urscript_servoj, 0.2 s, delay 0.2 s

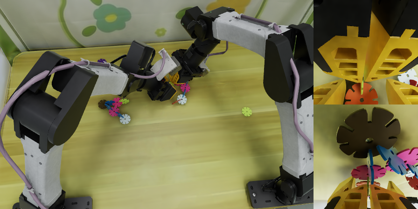R joints 24 132 103 -60 -33 91, 366 -48 44, -22 50 -84, -92 -39 1, 1. L joints -34 119 65 5 29 17, 355 -29 32, 20 -72 -67, -91 -39 15, 43. Camera -54 79 736, 43 -8 -90, -9 -99 4
servoj([0.4174, 2.3100, 1.7915, -1.0544, -0.5710, 1.5846]) # right
rq_move(253) # right
servoj([-0.6000, 2.0847, 1.1381, 0.0828, 0.5101, 0.3002]) # left
rq_move(139) # left

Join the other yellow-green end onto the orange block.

servoj([0.4191, 2.3098, 1.7909, -1.0524, -0.5491, 1.5866]) # right
rq_move(255) # right
servoj([-0.5563, 2.0107, 1.1203, -0.0100, 0.5450, 0.3689]) # left
rq_move(126) # left
